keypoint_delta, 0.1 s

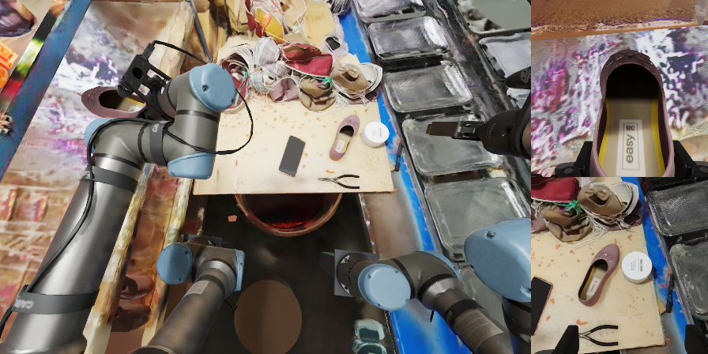R 391 432 229, 2 86 51, 99 3 -9, 88. L -345 448 315, -81 52 26, 31 0 95, 64. Camera 869, -5 96 28, 100 5 0

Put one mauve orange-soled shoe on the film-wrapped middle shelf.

L456507499492501475509501520
